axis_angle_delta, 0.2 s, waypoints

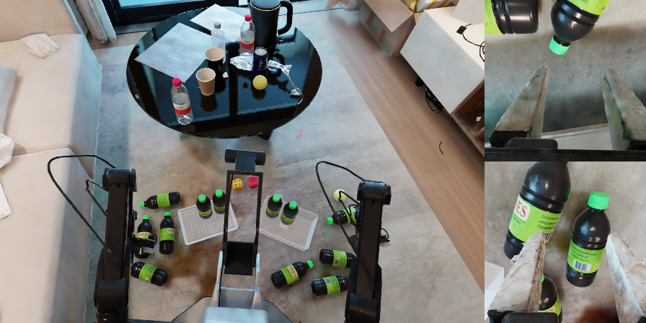R 212 -473 159, -16 -18 -97, -92 -34 21, 49. L 151 429 168, -16 13 -98, -97 -19 14, 48. Camera -80 -4 1309, 53 2 -85, 6 -100 2

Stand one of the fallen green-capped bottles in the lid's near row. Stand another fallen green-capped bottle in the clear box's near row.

right position: 0.2 -4.6 -4.9; rotation: 0.17 -0.35 -0.92 16.7; gripper: 4.8
left position: -0.8 3.6 -5.6; rotation: -0.34 -0.24 -0.91 14.3; gripper: 4.8
